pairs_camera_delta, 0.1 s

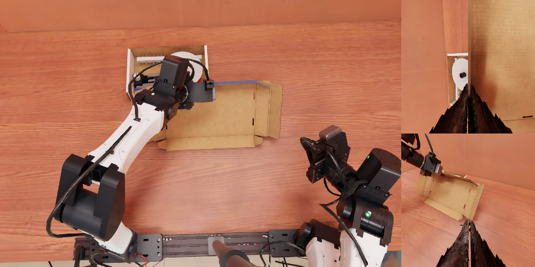R 261 22 706, -43 -61 66, 88 -46 15, 0. L -38 -142 834, 24 -35 91, 5 94 35, 3. Camera 885, -1 -33 -95

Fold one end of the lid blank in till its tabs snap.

R: rotation rx=-0.1 ry=+0.1 rz=+0.0 | L: position x=-10 y=-13 z=-32 rotation rx=+14.9 ry=-1.9 rz=-0.6 grip=-3
